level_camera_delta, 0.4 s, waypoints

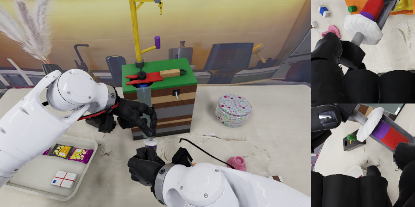R -42 494 259, 11 65 75, 99 1 -15, 27, tips -32 -125 207, -19 -152 203, -30 -119 117, -5 -123 123, 0 -119 94. L -31 463 328, 74 48 -48, 12 60 79, 24, tips -3 122 219, 1 151 207, -11 112 130, -3 124 111, 16 121 105. Camera 673, -3 72 69, 100 4 0

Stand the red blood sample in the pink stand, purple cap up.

R502495507502501500500m500500500l500500500 L500500500500500500476t499500500i500501500
